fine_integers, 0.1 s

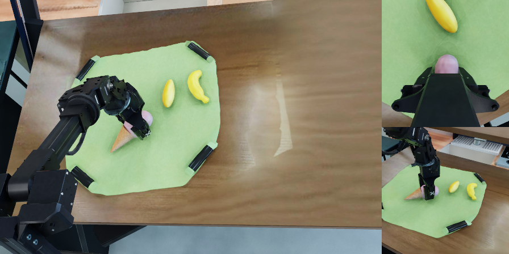R 311 30 24, 1 1 -100, -63 -78 -1, 42. Camera -9 -261 730, 40 23 -89, 11 -97 -21
31056,2965,2396,-29576,10390,-48,4189

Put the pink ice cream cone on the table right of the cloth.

31049,3047,3169,-29549,10374,-140,3350
